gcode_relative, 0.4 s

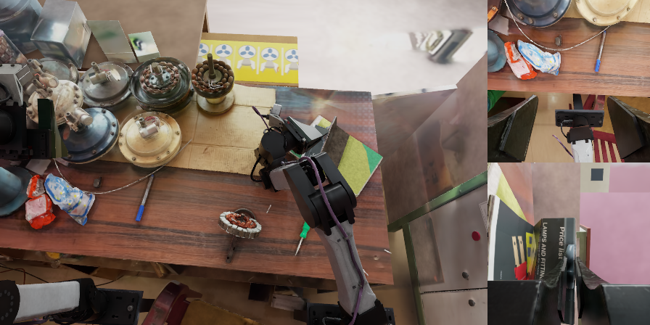R 482 -246 90, 62 -79 3, -1 3 100, 10. L 268 357 320, 48 0 -88, 3 -100 2, 87. Camera 25 -50 827, 43 3 -90, 6 -100 0

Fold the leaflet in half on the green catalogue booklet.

T1 G91 G1 X-0.3 Y-0.5 Z0.3 A0.1 B-0.1 C-0.1 S0.0
